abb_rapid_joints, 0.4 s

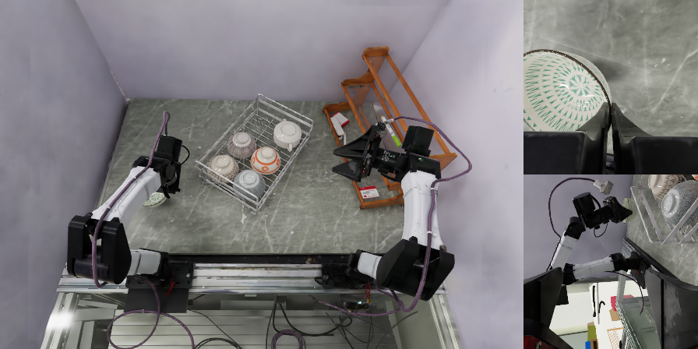R joints -18 69 64 -48 -77 28, 250 -209 317, 43 89 -18, 7 -23 -97, 90. L joints -9 75 51 -44 -17 -4, 260 304 103, 41 20 -89, 1 -98 -22, 4. Camera -189 29 957, 52 -4 -86, 0 -100 4
T_ROB_R: MoveAbsJ [-18.1,69.4,64.4,-48.0,-77.1,28.3], vmax, fine, tool0;
T_ROB_R: g_MoveTo 90.4;
T_ROB_L: MoveAbsJ [-9.1,75.1,51.3,-44.2,-16.8,-4.4], vmax, fine, tool0;
T_ROB_L: g_MoveTo 4.3;

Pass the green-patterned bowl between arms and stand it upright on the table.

T_ROB_R: MoveAbsJ [-18.1,69.4,64.4,-47.9,-77.1,28.3], vmax, fine, tool0;
T_ROB_R: g_MoveTo 91.4;
T_ROB_L: MoveAbsJ [-9.3,75.9,49.5,-43.0,-17.5,-4.3], vmax, fine, tool0;
T_ROB_L: g_MoveTo 0.0;
